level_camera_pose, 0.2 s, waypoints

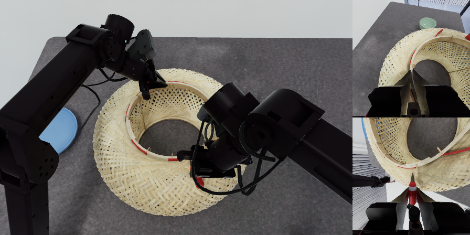R 47 492 175, -46 88 -8, 87 47 13, 17. L -33 512 440, 69 71 13, 20 -2 -98, 6. Camera 700, 1 84 54, 100 -1 0
R512623294454588492587547513017 L492628360569571513520498402006

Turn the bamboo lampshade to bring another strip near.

R516621285454587484587548512000 L491628361569571515522499402000
